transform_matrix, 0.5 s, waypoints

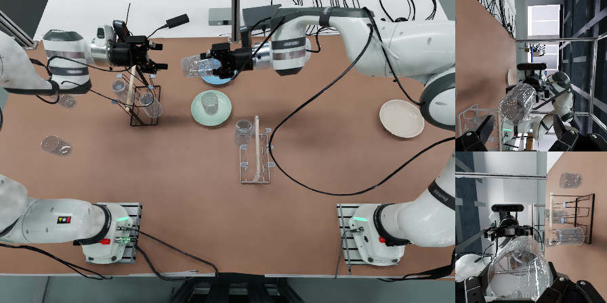R 523 126 325, -4 99 -12, -2 -13 -99, 80. L 537 256 349, -1 -99 -10, -1 -10 99, 89. Camera -10 29 936, 32 2 -95, 0 -100 -2
right matrix: 0.999 -0.016 -0.035 0.523 0.033 -0.125 0.992 0.126 -0.020 -0.992 -0.125 0.325; gripper: 0.080
left matrix: 1.000 -0.007 -0.010 0.537 -0.011 -0.103 -0.995 0.256 0.006 0.995 -0.103 0.349; gripper: 0.089

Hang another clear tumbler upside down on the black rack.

right matrix: 1.000 0.000 0.006 0.535 -0.006 -0.016 1.000 0.144 0.000 -1.000 -0.016 0.342; gripper: 0.040
left matrix: 1.000 0.002 -0.018 0.538 -0.018 -0.012 -1.000 0.245 -0.002 1.000 -0.012 0.344
